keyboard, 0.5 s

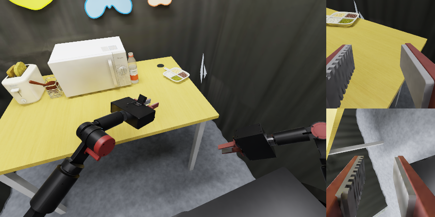R 233 542 337, -75 63 19, 61 78 -16, 22. L -50 434 492, 56 32 76, 80 0 -60, 36. Base. Head -20 43. Camera 637, -1 69 73, 100 1 0

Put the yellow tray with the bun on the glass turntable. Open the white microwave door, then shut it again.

R> x2 L> x1 B 25 4 0.6
